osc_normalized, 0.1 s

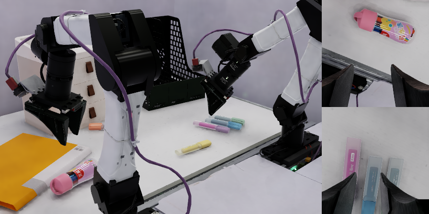R 272 -260 57, 55 28 -78, 45 -89 -1, 33. L 229 289 152, 20 11 -97, 50 -87 0, 53. Camera -589 723 580, 69 -62 -37, -66 -75 0

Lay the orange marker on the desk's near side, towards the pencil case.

[0.054, 0.078, 0.004, -0.001, 0.001, 0.039, 0.11, 0.000, 0.000, 0.000, 0.000, 0.000, 0.000, -0.27]
